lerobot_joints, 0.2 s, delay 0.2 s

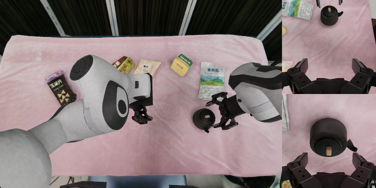R joints 7 6 -26 -148 37 131 -15, 372 -303 90, -10 47 -88, -98 -19 0, 85. L joints -27 -15 -5 -153 -50 146 52, 361 -35 218, 3 -50 -86, -100 -3 -1, 85. Camera 150 -8 862, 37 1 -93, 4 -100 1
{"right_j1.pos": 6.8, "right_j2.pos": 5.9, "right_j3.pos": -25.7, "right_j4.pos": -147.5, "right_j5.pos": 36.8, "right_j6.pos": 130.6, "right_j7.pos": -15.1, "right_grip.pos": 100, "left_j1.pos": -27.3, "left_j2.pos": -14.8, "left_j3.pos": -4.8, "left_j4.pos": -152.8, "left_j5.pos": -50.3, "left_j6.pos": 146.0, "left_j7.pos": 51.6, "left_grip.pos": 100}

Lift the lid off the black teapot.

{"right_j1.pos": 6.7, "right_j2.pos": 7.3, "right_j3.pos": -25.7, "right_j4.pos": -146.6, "right_j5.pos": 38.4, "right_j6.pos": 129.4, "right_j7.pos": -16.9, "right_grip.pos": 100, "left_j1.pos": -32.2, "left_j2.pos": -3.4, "left_j3.pos": -5.9, "left_j4.pos": -146.0, "left_j5.pos": -68.1, "left_j6.pos": 150.8, "left_j7.pos": 63.7, "left_grip.pos": 100}
